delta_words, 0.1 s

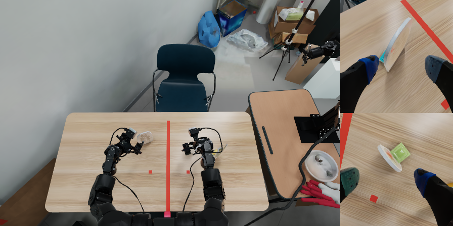R 126 1143 410, -21 92 32, 93 9 34, 69. L -171 1104 435, 47 64 61, 81 -5 -58, 60. Camera 1253, 0 88 48, 100 0 0

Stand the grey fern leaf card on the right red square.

R up 1 away 1 tipaway 0 close 1 L left 2 up 1 away 1 ccw 1 close 1
